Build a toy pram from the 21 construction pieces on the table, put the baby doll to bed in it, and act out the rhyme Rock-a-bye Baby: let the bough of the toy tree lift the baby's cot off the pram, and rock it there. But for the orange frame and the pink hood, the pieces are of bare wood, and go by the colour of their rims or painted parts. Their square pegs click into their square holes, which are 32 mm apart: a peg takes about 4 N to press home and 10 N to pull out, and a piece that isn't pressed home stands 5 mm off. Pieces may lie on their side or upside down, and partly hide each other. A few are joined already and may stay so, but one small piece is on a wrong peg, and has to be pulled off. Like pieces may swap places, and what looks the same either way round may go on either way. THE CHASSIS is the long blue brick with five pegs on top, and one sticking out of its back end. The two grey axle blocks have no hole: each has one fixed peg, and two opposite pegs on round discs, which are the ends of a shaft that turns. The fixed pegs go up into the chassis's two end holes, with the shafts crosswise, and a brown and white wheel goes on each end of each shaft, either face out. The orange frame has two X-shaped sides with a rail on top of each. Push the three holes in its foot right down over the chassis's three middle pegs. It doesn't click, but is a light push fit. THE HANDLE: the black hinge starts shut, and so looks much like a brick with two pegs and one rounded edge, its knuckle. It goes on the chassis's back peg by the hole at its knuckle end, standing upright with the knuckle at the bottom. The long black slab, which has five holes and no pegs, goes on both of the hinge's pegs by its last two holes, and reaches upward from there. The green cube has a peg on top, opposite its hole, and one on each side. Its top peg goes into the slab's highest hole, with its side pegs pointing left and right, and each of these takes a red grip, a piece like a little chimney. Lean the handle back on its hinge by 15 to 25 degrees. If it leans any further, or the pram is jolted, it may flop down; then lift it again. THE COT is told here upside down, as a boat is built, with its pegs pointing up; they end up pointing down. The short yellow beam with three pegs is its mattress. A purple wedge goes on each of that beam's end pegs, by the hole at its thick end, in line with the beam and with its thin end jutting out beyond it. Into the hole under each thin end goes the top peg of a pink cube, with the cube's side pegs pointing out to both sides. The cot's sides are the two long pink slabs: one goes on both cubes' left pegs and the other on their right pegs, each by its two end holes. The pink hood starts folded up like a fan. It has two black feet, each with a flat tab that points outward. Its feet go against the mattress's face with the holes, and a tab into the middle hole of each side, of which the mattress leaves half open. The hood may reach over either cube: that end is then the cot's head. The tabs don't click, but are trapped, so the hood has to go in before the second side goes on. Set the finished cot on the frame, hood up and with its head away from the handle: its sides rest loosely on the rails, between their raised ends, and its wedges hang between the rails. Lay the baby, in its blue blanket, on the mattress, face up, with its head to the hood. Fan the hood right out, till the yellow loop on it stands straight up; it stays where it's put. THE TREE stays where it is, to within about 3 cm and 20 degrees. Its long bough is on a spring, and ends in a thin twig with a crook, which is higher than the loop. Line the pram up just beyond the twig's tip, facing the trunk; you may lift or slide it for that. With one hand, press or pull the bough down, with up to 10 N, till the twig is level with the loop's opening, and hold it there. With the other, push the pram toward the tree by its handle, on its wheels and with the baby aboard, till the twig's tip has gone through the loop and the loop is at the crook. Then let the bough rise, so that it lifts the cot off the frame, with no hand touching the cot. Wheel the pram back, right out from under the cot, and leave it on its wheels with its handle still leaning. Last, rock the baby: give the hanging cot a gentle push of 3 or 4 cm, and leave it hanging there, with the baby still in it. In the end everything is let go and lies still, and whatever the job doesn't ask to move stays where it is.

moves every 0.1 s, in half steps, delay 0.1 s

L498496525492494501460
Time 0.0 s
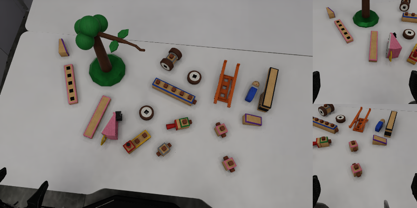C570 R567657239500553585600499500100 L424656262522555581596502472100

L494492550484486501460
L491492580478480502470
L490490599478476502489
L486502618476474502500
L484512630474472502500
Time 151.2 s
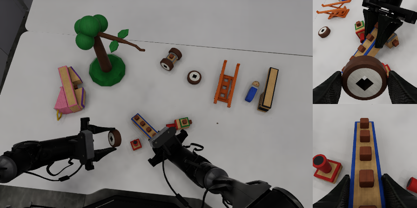C570 R500705296448566555575505566031 L471684291581551529507540409051

R556596444456504468490
R554596443461502458490
R554592443473502458490
R558592442479502459490
R560590444475504470490
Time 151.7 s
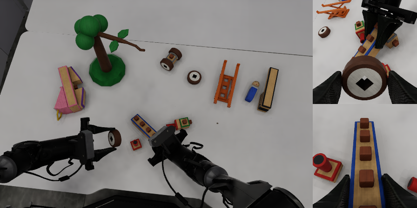C570 R500705296449568553574503567031 L471684291581551529507540409051

R560590446466506477490
R555582449465506481490
R551576451469504481490
R547570454473504480490
R544564457476502479490
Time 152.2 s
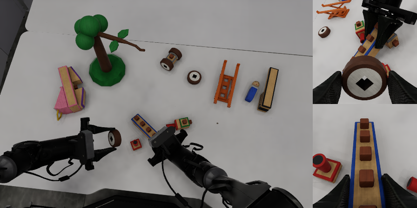C570 R500705296449567554575504566031 L471684291581551529507540409051

R540558459479502481490
R537552464479502483490
R535546466481502485490
R531540469483502484490
R528534471486502486490
R524530476486502488490
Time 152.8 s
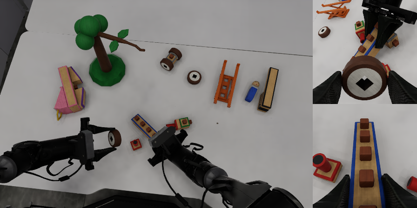C570 R500705296449567553575505566031 L471684291581551529507540409051

R521524478488502490490
R519520481489500492490
R518516483491500491490
R518518483491502491490
R518520485491502491490
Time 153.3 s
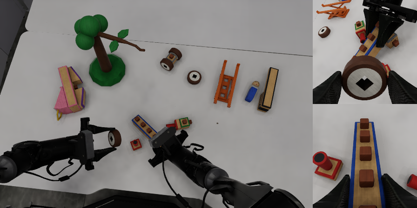C570 R501705296449568553575505566031 L471684291581551529507540409051

R518520485491502491490
R518520485491502491490
R518520485491502491490
R518520485491502491490
R516518485493502493490
R514518488493500493490
R512518488493500493490
R511516490493500495490
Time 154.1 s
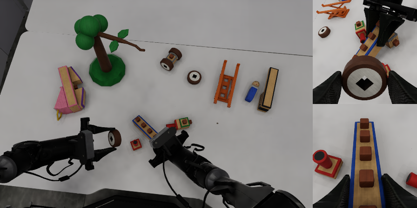C570 R501705295450569553575505566031 L471684291581551529507540409051

R511516490495500495490
R509514492495500495490
R507512495
R505510495
R506510497
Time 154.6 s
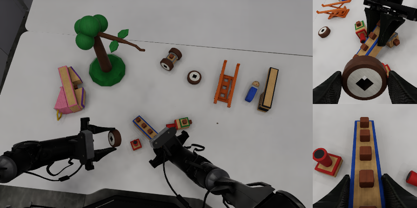C570 R501705295450569552575505566031 L471684291581551529507540409051

R506508497
R504508497
R502492500500500498490
R500476502
R498468502502500500490
R493460507
R488462512507500507490
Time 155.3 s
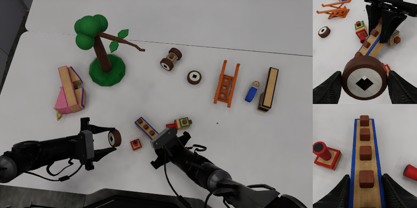C570 R503705293453573550575504566031 L471684291581551529507540409051

R484464515508500509490
R480466517510498511490
R479466518510498511490
R479466518512498510490
R479466520512498510490
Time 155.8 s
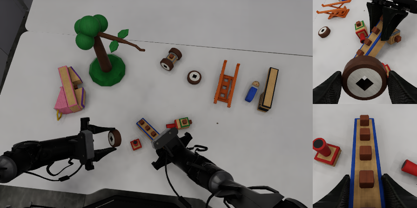C570 R504704292455575549576504565031 L471684291581551529507540409051

R480470517510498511490
R480470517510500511490
R480472515510500511490
R482474515509500509490
R486478512507498507490
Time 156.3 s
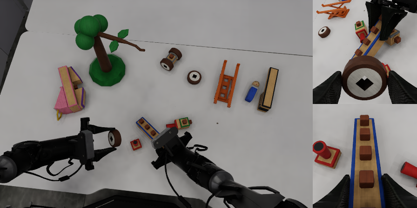C570 R504703293454573550576504565031 L471684291581551529507540409051

R491486508505498505490
R496494503
hold
hold
hold
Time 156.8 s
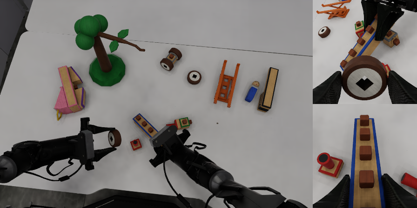C570 R502701295451570552575504566031 L471684291581551529507540409051

R502504498
hold
hold
hold
R502504500509502505490
R502506500516504512490
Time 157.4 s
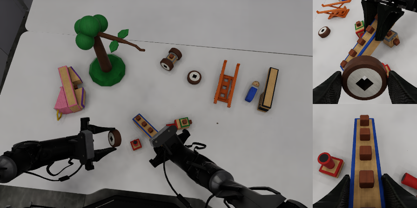C570 R502700295451570552575504566031 L471684291581551529507540409051

R504508501525504514490
R504508501527504514490
R504508501529502514490
R502506502529502516490
R502504502520502511490
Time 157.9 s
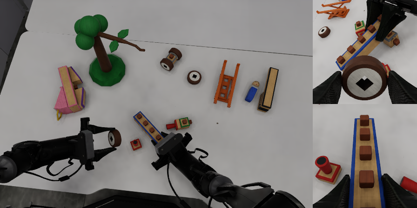C570 R503701295445555563576502565031 L471684291581551529507540409051

R502502502511502504490
hold
R502506498
R502508498
R502508498
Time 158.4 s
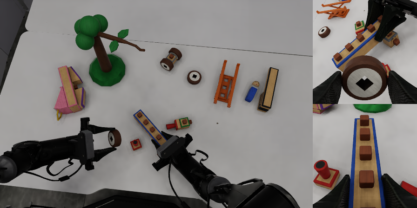C570 R502701296444548567577501564031 L471684291581551529507540409051

R502508498
R502504498
hold
hold
hold
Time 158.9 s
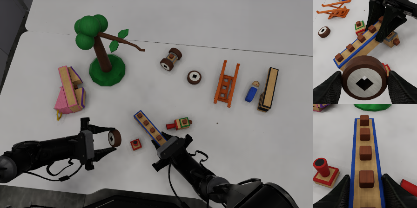C570 R503702295444549567577500564031 L471684291581551529507540409051

R499498496500498500490
R499496494
R499500496
R500504498
hold
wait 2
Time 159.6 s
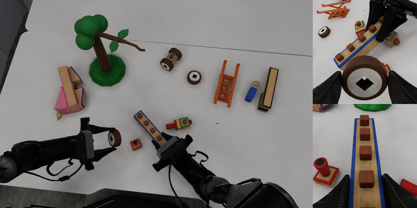C570 R503702295444548567577500564031 L471684291581551529507540409051

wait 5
R497504496498496500490
R495506495496494501490
R495504495496496501490
hold
R503496504
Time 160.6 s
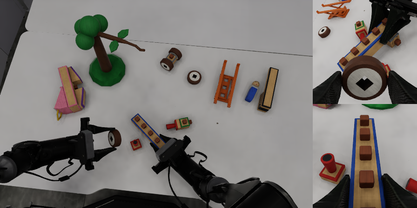C570 R501703293441549564574500567031 L471684291581551529507540409051

R503496506
R503496506
R503496504
R503494504
R501494504
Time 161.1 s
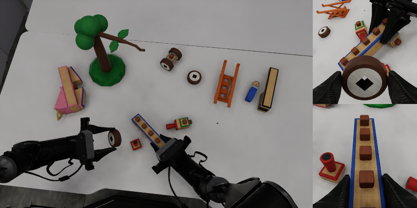C570 R502703293442550564574501567031 L471684291581551529507540409051

R501494504
R501494504
R500496502
hold
hold
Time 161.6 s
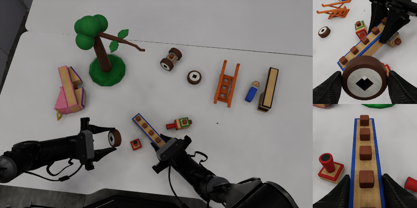C570 R502703294442550564575501567031 L471684291581551529507540409051

hold
R502506500500500498490
R503512495498500498490
R505520493495500497490
R507526491493500495490
R509532491493500495490
R510536488491500493490
R510536488491500493490
R512542486491500491490
R516548483488500490490
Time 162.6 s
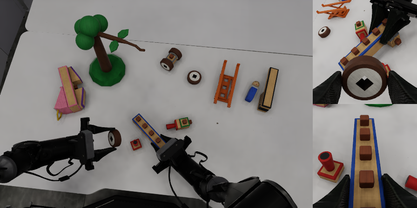C570 R502704294442550564575501566031 L471684291581551529507540409051

R517554481486500488490
R519558477484500488490
R520562474484500486490
R522568472481500485490
R522570472481500483490
